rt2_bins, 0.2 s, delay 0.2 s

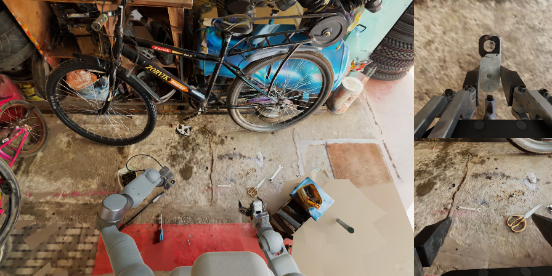R 418 -200 227, 80 15 -59, 17 -98 -2, 101. L 557 250 47, 18 -19 -96, -74 -67 -1, 25. Camera 72 56 1521, 49 -3 -87, -2 -100 2

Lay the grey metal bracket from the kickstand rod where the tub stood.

0 128 128 128 128 128 128 0 127 126 128 128 129 128 255
